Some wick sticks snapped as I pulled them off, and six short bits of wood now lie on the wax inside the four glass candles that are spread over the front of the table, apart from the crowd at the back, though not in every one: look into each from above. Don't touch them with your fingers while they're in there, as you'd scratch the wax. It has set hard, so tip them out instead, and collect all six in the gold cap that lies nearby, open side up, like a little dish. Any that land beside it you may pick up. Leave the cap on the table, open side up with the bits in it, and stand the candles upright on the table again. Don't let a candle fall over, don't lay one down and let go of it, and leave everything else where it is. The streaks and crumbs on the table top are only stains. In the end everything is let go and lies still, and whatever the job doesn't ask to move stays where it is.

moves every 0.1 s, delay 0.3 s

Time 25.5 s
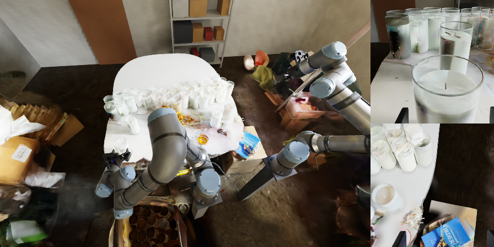C551 R644649449483587547595501532088 L391725376492539592600499509087

L499477492475499498500
L499476493476499498500
L499476494477500499500
L499476494479500499500
L500476495482500499500
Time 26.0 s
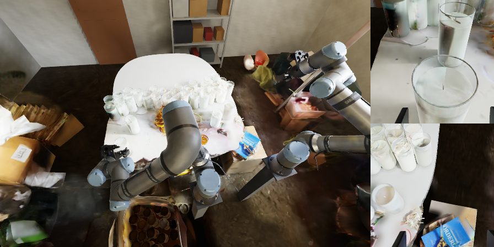C551 R644649449483587547595501532088 L391720373493562578600499509087

L500475496484500499500
L500476497488500499500
L500476497490500499500
L500479498493500500500
L500482499496500500500
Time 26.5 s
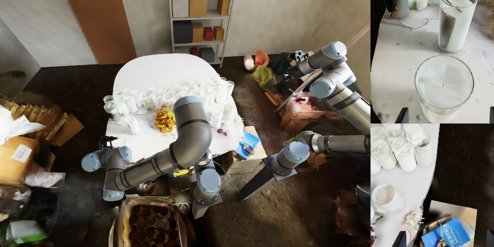C551 R644649449483587547595501532088 L391713371494577564600499509087

L500487500
L499491500
L499494501
L499495501
L500496501
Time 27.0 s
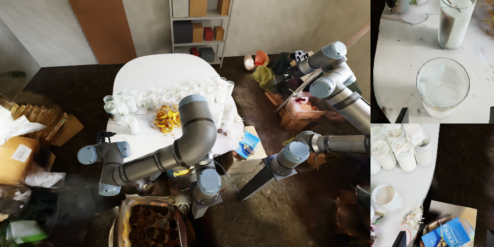C551 R644649449483587547595501532088 L391708371495581559600499509087

L500497501
L500497501
hold
hold
hold
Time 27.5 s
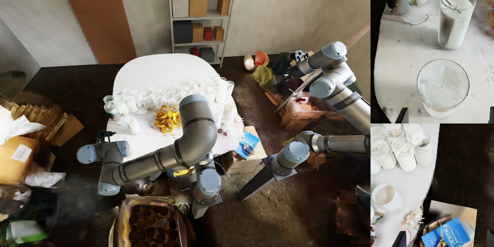C551 R644649449483587547595501532088 L391707371495581558600499509087

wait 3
L499501502500501500500
L496502508501505499500
L492503517502511498500
L488506530505519496500
L485508542507526494500
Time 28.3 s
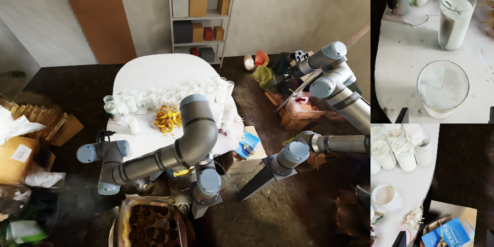C551 R644649449483587547595501532088 L391706371495581558600500509087

L483511555510532493500
L484513565513536492500
L486516574516539492500
L490518580519540491500
L494520583521539491500
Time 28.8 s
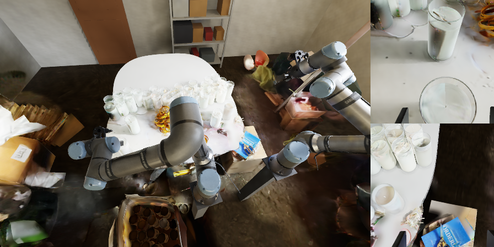C551 R644649449483587547595501532088 L388708381511578562599496489087

L500522584522537491500
L504523581522533491500
L509523575521529491500
L511521567519525492500
L512518555516520493500
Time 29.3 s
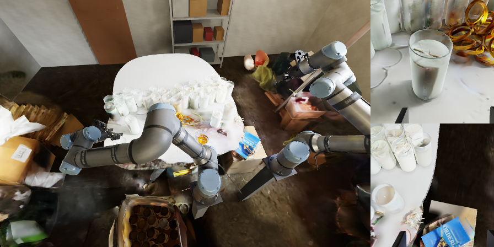C551 R644649449483587547595501532088 L385713404543563564586493449087

L510514541512514495500
L507510527508509497500
L504507515505505498500
L502504508503502499500
L501503504
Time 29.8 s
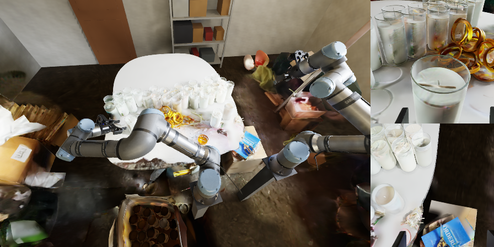C551 R644649449483587547595501532088 L388718422563548561570498429087

L501502502
L500502501
hold
hold
hold
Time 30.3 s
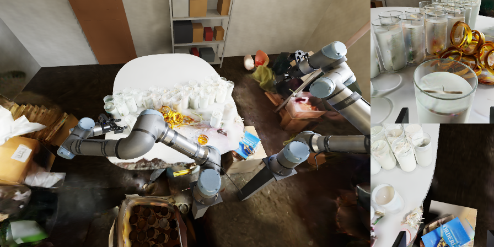C551 R644649449483587547595501532088 L388719425565545561568500427087

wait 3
L501502500
L501503501
L503508502500500499500
L504511504501500498500
L505515506502500497500
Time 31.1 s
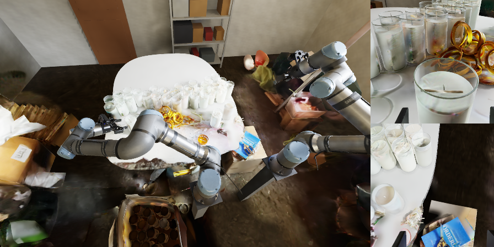C551 R644649449483587547595501532088 L388720425565545561568500427087

L506517507504500496500
L507518508505500495500
L508518509506500494500
L509518509507500493500
L510517510507500492500
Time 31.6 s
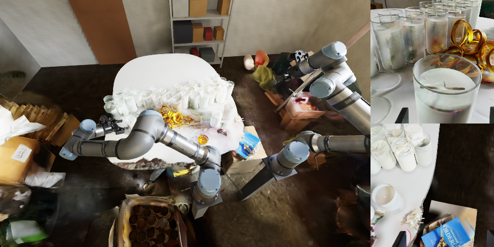C551 R644649449483587547595501532088 L389723426566542562568500427087

L510516511507500493500
L510514511507500493500
L508511509505500495500
L508509509504500496500
L508509509503500497500
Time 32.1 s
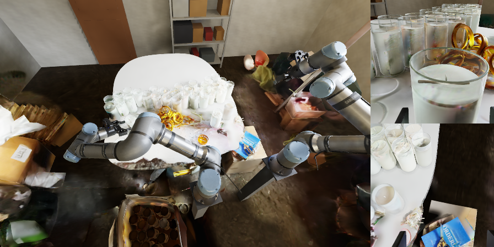C551 R644649449483587547595501532088 L392729429569533564568499427087

L507507508503500498500
L508507508
L509507508
L508506507
L508505507
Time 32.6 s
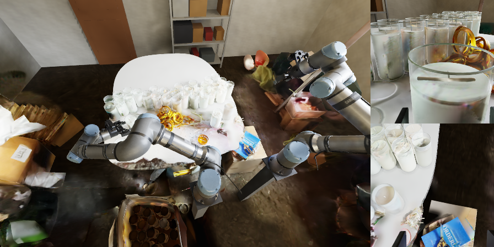C551 R644649449483587547595501532088 L395731432570527566568500427087

L507504507
L506503507
L506501506
L505500506
L504499505500500500460
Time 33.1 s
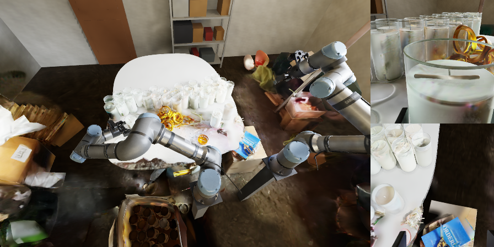C551 R644649449483587547595501532088 L397734434571526566568500427087

L503499503500500500460
L502498502500500500460
L501498501
L501496501500501500460
L501494501500501500460
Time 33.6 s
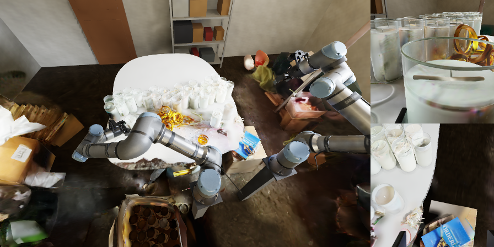C551 R644649449483587547595501532088 L399735435571526566568500427083

L501489500500501500460
L499485500
L499485499
L498484499
L498488499
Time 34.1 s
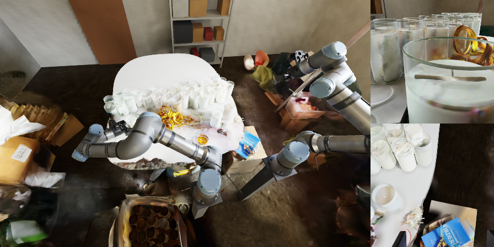C551 R644649449483587547595501532088 L399734435571525566568499427079

L498491499
L498494499
L499495499
L499496499
L499497500
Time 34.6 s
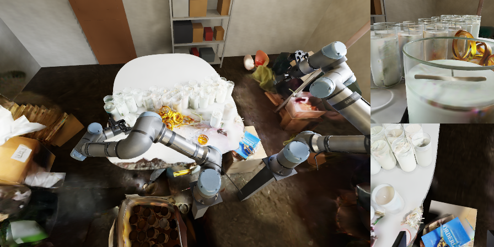C551 R644649449483587547595501532088 L399731435571525565568499426079

hold
hold
hold
hold
hold
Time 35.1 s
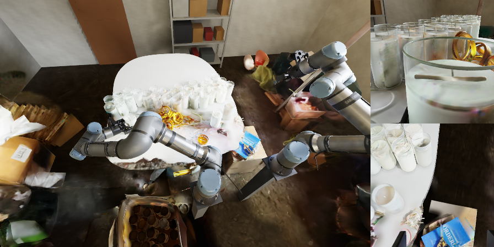C551 R644649449483587547595501532088 L399729435571526565568500426079

L505499500499501501490
L519491500496505503490
L539481499491511506490
L563470496484518510490
L584461490477524515490
L599455482471527521490
L607453472466528527490
L606453462463527534490
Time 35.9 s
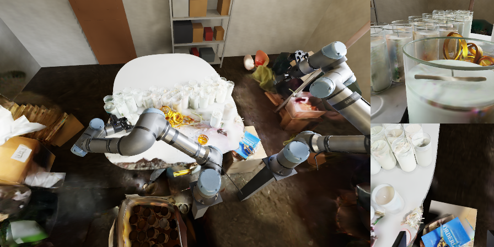C551 R644649449483587547595501532088 L404727435573531560564499423079

L600455453461523540490
L588457447463518545490
L575459444466513548490
L560461445471508548490
L547465449477503545490
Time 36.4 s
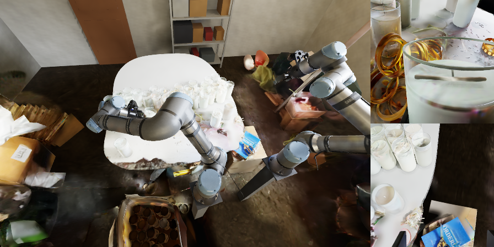C551 R644649449483587547595501532088 L434712428573564523542485410079

L534470457483501539490
L523477468488499529490
L514485479493499519490
L508492488496499511490
L504497493498500506490
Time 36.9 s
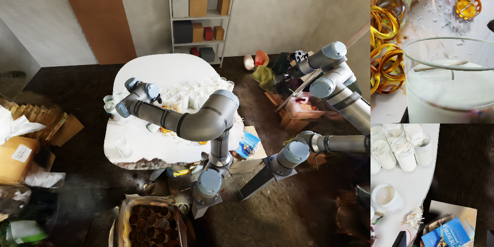C551 R644649449483587547595501532088 L455700411532594490542476413079

L502499497499500503490
L501501498
hold
hold
L507506502499502501490
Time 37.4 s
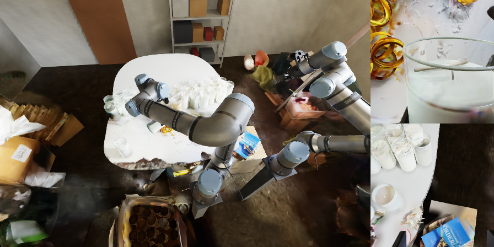C551 R644649449483587547595501532088 L457697407520597486546478414079

L526520507498506503490
L553540511496512506490
L582561512494518510490
L607578507494523513490
L589565503495519511490
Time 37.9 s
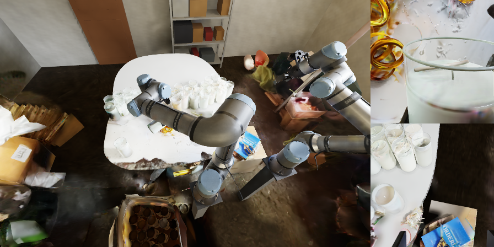C551 R644649449483587547595501532088 L460698407518597485545478413079

L597568493496521513490
L595566483497521513490
L592563476497520513490
L576552476498517511490
L552536481499512508490
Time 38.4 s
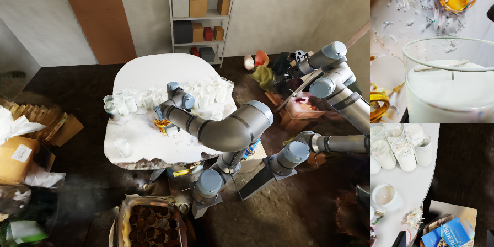C551 R644649449483587547595501532088 L486718409503597477529478407079

L531521487500507505490
L516511493500504503490
L507505497
L503502499
hold
